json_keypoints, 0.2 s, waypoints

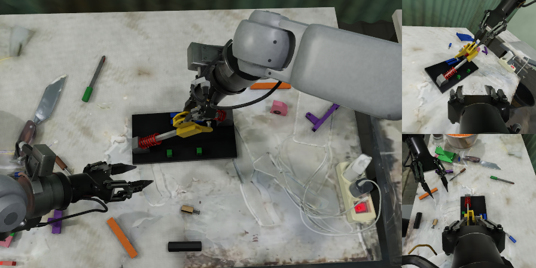R 471 8 172, -2 44 -90, 100 1 -1, 18. L 359 110 132, 30 -72 -62, -65 -63 42, 61. Camera 119 -7 996, 35 -2 -94, -5 -100 0
{"right": {"points": [473.2, -43.8, 279.8, 452.0, 8.2, 172.1, 490.4, 8.7, 171.6]}, "left": {"points": [323.6, 196.3, 206.6, 333.3, 84.1, 148.8, 385.6, 135.3, 114.6]}}

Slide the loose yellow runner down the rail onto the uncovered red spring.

{"right": {"points": [477.4, -44.3, 280.7, 466.5, 6.1, 171.9, 486.5, 6.6, 171.9]}, "left": {"points": [323.8, 196.3, 206.6, 333.1, 83.7, 149.0, 386.1, 135.8, 114.3]}}
